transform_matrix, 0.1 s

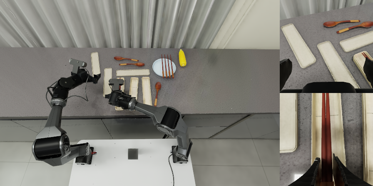R 301 82 55, 54 5 -84, 1 -100 -5, 12. L 385 232 169, 78 -31 -54, -37 -93 1, 97. Camera -134 -23 826, 51 -2 -86, -1 -100 2
right matrix: 0.843 0.013 0.537 0.301 -0.015 -0.999 0.048 0.082 0.537 -0.049 -0.842 0.055; gripper: 0.012
left matrix: 0.508 -0.366 0.780 0.385 -0.192 -0.931 -0.311 0.232 0.840 0.008 -0.543 0.169; gripper: 0.097

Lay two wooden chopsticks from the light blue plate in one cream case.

right matrix: 0.844 0.014 0.537 0.301 -0.004 -0.999 0.033 0.079 0.537 -0.030 -0.843 0.052; gripper: 0.000
left matrix: 0.507 -0.367 0.780 0.385 -0.194 -0.930 -0.311 0.232 0.840 0.006 -0.543 0.169
